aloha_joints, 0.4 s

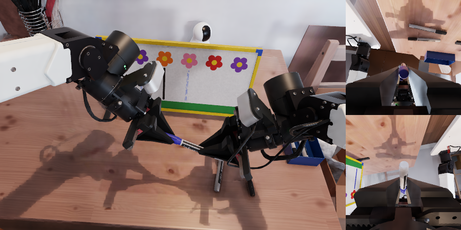R joints 17 89 58 -35 -54 -50, 268 -70 175, -2 86 -51, -98 8 17, 12. L joints -31 102 87 -56 45 54, 277 2 195, -18 -73 -66, 98 -9 -17, 15. Camera 2 -11 586, 65 1 -76, 5 -100 3
[-0.539, 1.783, 1.512, -0.979, 0.791, 0.943, 0.17, 0.300, 1.556, 1.019, -0.611, -0.938, -0.870, 0.14]

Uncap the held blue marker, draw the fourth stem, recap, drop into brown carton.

[-0.541, 1.776, 1.495, -0.963, 0.783, 0.928, 0.34, 0.307, 1.562, 1.027, -0.615, -0.932, -0.869, 0.00]
